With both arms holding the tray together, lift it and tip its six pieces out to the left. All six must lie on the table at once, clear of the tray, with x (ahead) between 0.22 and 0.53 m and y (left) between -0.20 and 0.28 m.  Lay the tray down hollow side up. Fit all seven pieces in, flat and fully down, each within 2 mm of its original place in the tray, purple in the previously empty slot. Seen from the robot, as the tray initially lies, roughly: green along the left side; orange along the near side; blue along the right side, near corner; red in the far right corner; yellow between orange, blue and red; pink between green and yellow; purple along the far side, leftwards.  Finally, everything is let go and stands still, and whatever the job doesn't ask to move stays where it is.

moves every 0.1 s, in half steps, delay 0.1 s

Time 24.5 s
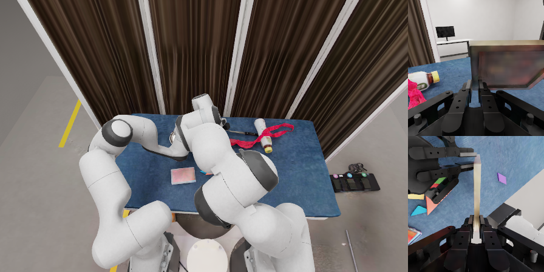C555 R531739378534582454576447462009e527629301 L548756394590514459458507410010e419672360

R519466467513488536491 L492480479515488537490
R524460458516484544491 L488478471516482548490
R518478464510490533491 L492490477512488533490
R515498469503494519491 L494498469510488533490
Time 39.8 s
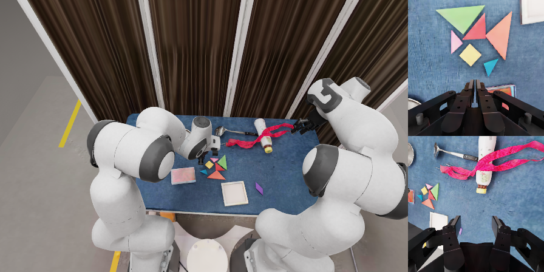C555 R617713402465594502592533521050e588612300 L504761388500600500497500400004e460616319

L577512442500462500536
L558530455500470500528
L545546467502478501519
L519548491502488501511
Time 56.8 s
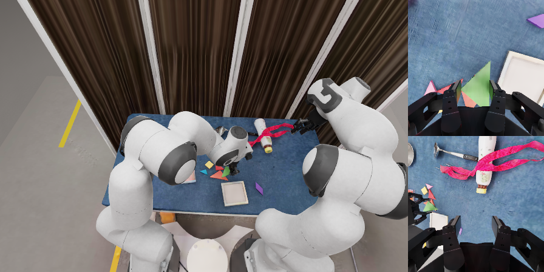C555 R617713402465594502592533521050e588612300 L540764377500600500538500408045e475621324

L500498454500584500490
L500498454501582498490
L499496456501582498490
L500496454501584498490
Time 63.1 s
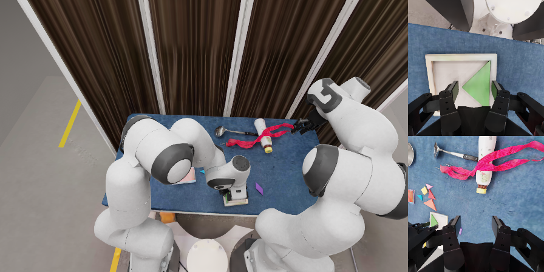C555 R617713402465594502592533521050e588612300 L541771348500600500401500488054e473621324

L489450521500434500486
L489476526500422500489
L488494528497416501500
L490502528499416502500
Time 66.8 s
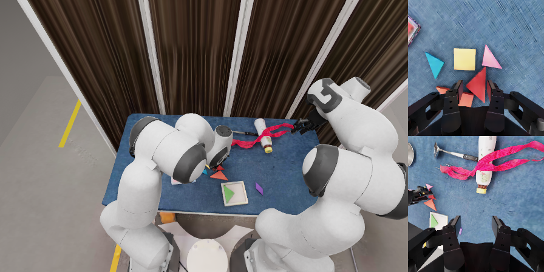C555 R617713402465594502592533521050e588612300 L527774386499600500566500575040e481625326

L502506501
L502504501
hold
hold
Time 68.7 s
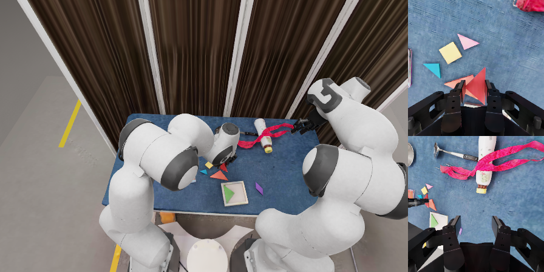C555 R617713402465594502592533521050e588612300 L533763381499600500598501521031e476620320

L525500476498584499490
L526500474498584499490
L530500476500582500490
L529500478500582500490
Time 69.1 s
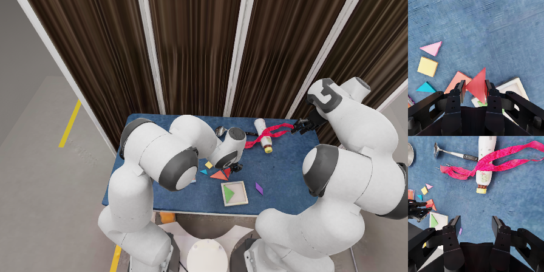C555 R617713402465594502592533521050e588612300 L539763375500600500590500456031e476620320

L527500477498584499490
L526500474498584499490
L525500476498584499490
L528500475500582500490
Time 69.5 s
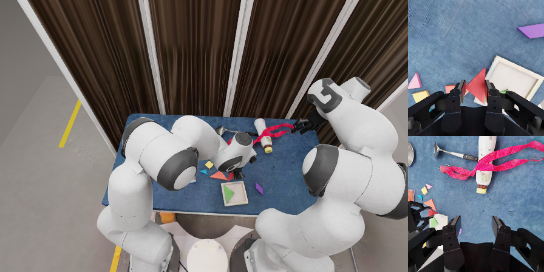C555 R617713402465594502592533521050e588612300 L545763369500600500545500411031e476620321

L530500476498582499490
L528500475499584502490
L527502477497582501490
L527504477498582499490
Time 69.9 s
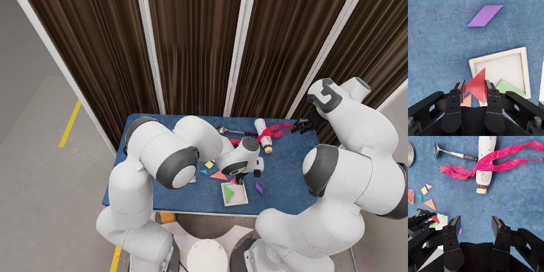C555 R617713402465594502592533521050e588612300 L550763364500600500489500401031e477621322

L523520482498568499490
L517536486500552500490
L511542494500528500490
L504536500500506500490
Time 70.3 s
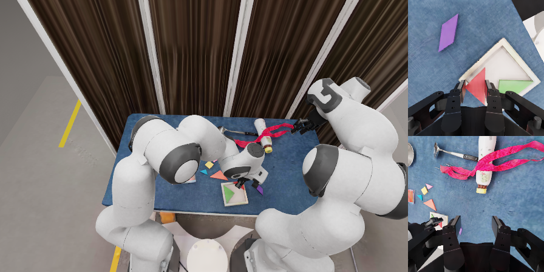C555 R617713402465594502592533521050e588612300 L555768359500600500439500420031e479624327

L500514504
L504502502
L502496501
hold
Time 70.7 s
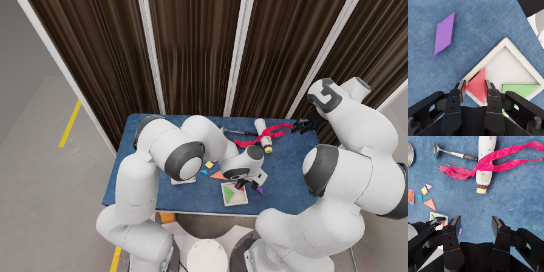C555 R617713402465594502592533521050e588612300 L556772359500600500438500421031e481627329

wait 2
L500500500
L502504501
L502506501
L502506501
L502508501
L502508501
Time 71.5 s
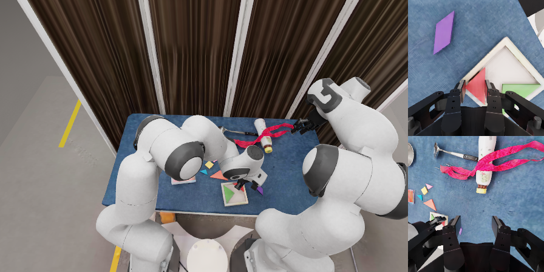C555 R617713402465594502592533521050e588612300 L555772359499600500438499421031e481627330

L504508502
L505504504
L506500507
L506502507
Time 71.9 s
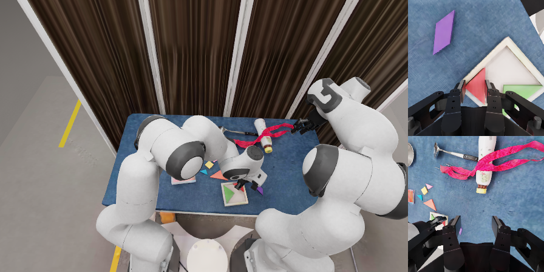C555 R617713402465594502592533521050e588612300 L556773360499600500439500421031e481628330

L503502503
hold
hold
hold
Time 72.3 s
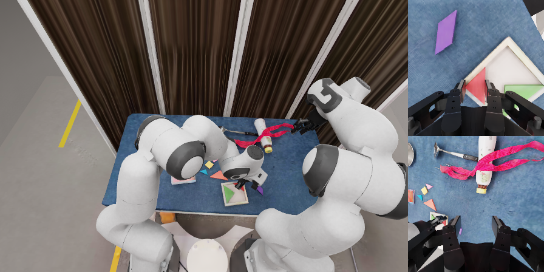C555 R617713402465594502592533521050e588612300 L556773360499600500439500421031e481628330

L502500501500502500514
L502498501500502500509
L502498501500500500509
L500500500500500500508
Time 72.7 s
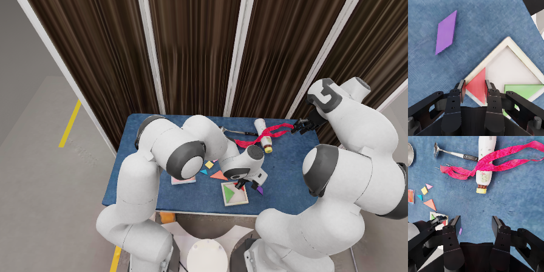C555 R617713402465594502592533521050e588612300 L556773360500600500438500422035e481628330

hold
hold
hold
L500482500
L500462500
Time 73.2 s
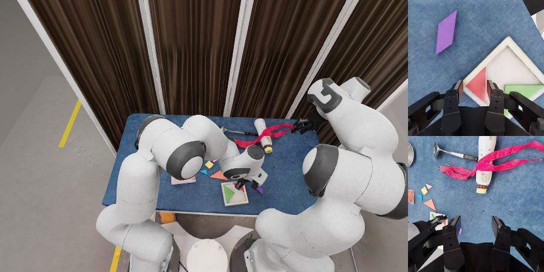C555 R617713402465594502592533521050e588612300 L556773360499600500438500421040e481628330

L472446514498486499515
L443448528498472499515
L422474541500466500512
L422492541500464500500
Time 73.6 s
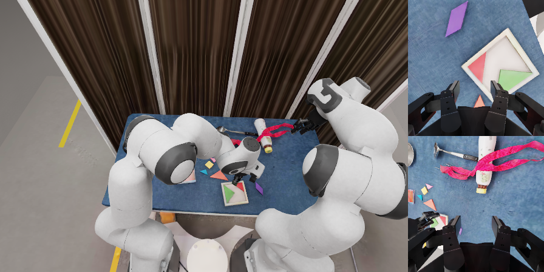C555 R617713402465594502592533521050e588612300 L549763365499600500450500413053e475622325

L427504539499462497500
L423504543501462498500
L438522534501470498500
L458540521500478500500
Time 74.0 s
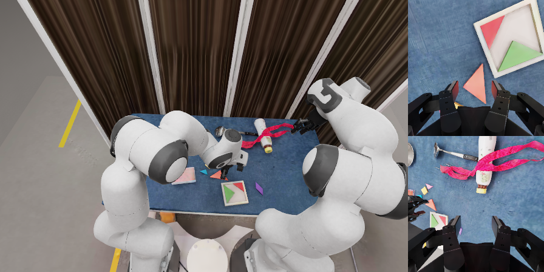C555 R617713402465594502592533521050e588612300 L534764374500600500474500404055e470619323

L486544507500490500500
L498534506
L506510502
hold
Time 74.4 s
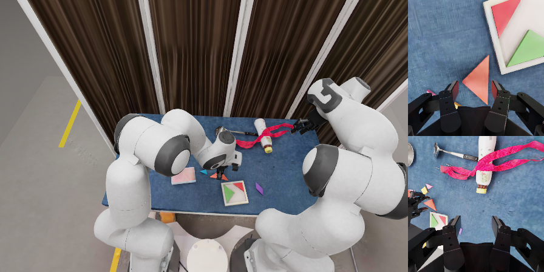C555 R617713402465594502592533521050e588612300 L529772376499600499483499402055e470622328

hold
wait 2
L500504500
L500510500
L502516501
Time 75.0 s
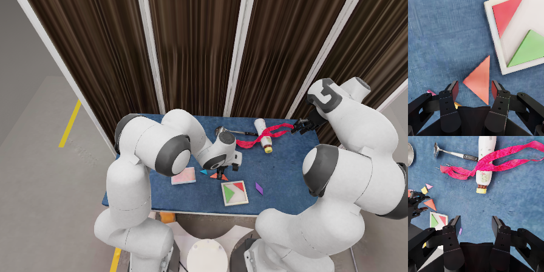C555 R617713402465594502592533521050e588612300 L529772376499600500483500402055e471623328

L503518499
L504514502
L502512501
L501506503
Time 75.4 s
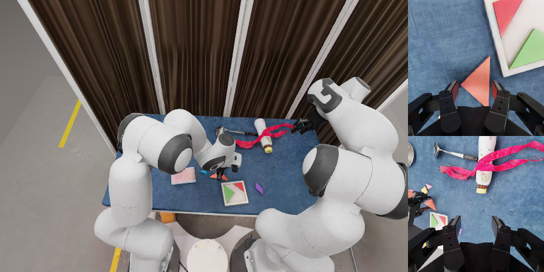C555 R617713402465594502592533521050e588612300 L529775376500600500483500402055e472624331

L502504501
hold
hold
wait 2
L500500500500500500460
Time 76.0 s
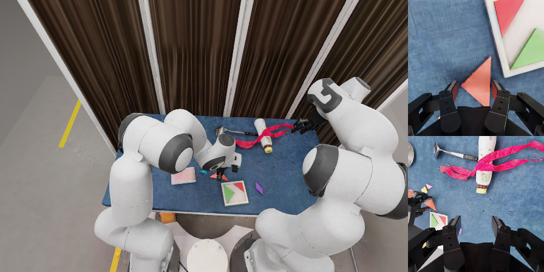C555 R617713402465594502592533521050e588612300 L529775376500600500483500402055e472625331

L500500500500500500460
L500498500501500498460
L498500499500500500460
L499500497500500500460
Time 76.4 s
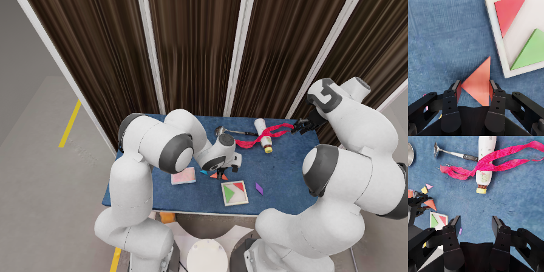C555 R617713402465594502592533521050e588612300 L529775376500600500483500402044e472625331

L498500499500500500460
L499480497
L499460497
L516436472500494500490
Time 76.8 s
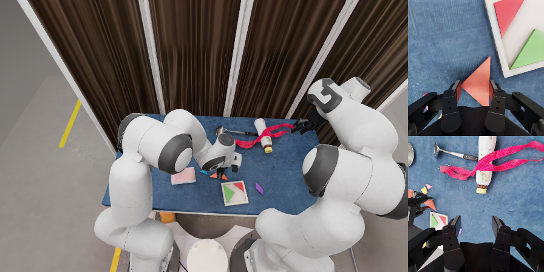C555 R617713402465594502592533521050e588612300 L529775376500600500483500401044e472624331

L532430446498486499490
L550458413498480499490
L555486406500476500490
L558506405500476500490
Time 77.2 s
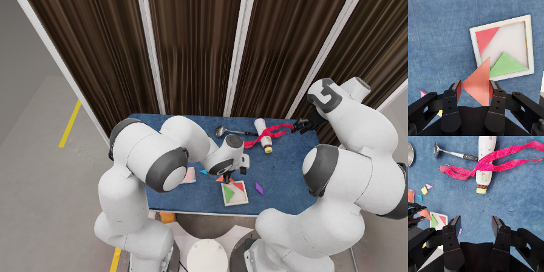C555 R617713402465594502592533521050e588612300 L536763363500600500495500400044e471617317

L558504410500476500490
L543520434500480500490
L533540449500486500490
L515548480501492498490
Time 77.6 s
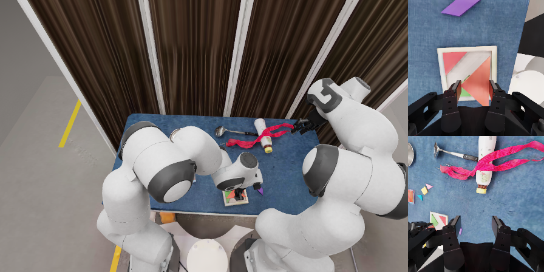C555 R617713402465594502592533521050e588612300 L546764347500600500509500400044e476617314

L506538501
L501512509
hold
L505498498
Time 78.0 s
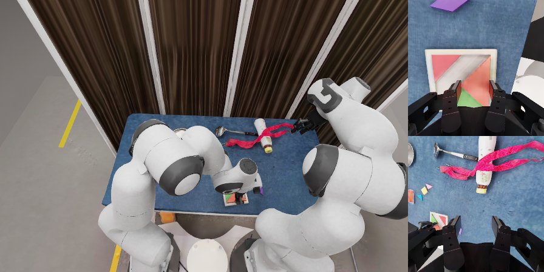C555 R617713402465594502592533521050e588612300 L548772345500600500513500401044e480621319

L503498499
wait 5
L502500501
L502502501500502500490
L502504501
L502506501
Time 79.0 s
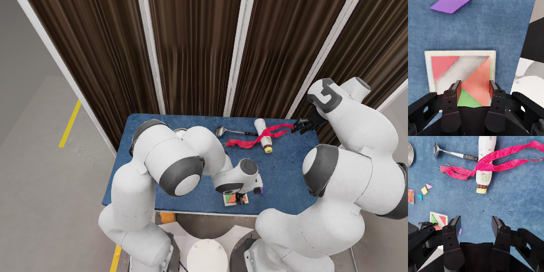C555 R617713402465594502592533521050e588612300 L548772344500600500512500401044e481621319

L502508501
L502510501
L502506501
L502504501
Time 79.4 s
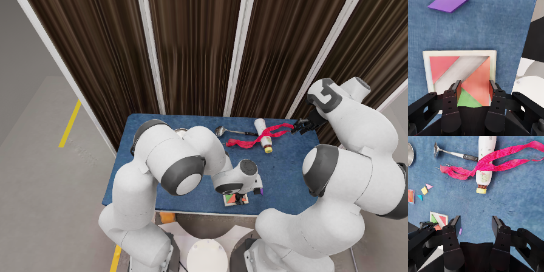C555 R617713402465594502592533521050e588612300 L548773344500600500512500401044e481622319

L503500499
hold
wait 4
L500500500500500500514
L500498500499500502509
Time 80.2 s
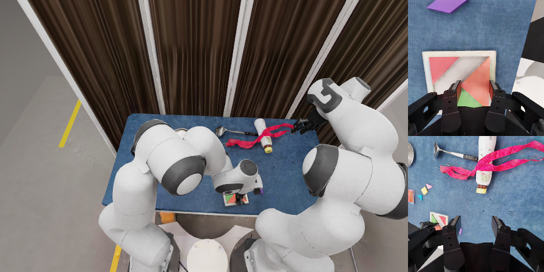C555 R617713402465594502592533521050e588612300 L548773344500600500512500401044e482622320

L500498500499500502509
hold
hold
hold
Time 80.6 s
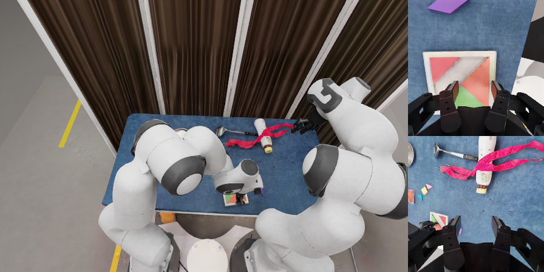C555 R617713402465594502592533521050e588612300 L549773344500600500512500401054e481622319

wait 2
L501490503500492500500
L501480507500484500500
L501480518500464500460
L502486525500444500460
